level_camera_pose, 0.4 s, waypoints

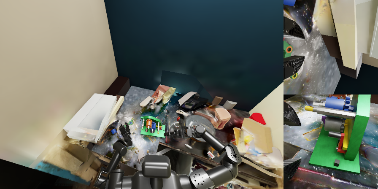R 245 1096 496, -69 71 16, 72 69 7, 69. L -199 1095 623, -29 36 89, 90 -21 38, 35. Camera 1192, 0 71 70, 100 0 0
R561774374431571516572569507069 L450774406471536589590479538035

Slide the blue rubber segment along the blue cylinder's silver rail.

R561774374431571516572569507070 L435785379449551569581501559034
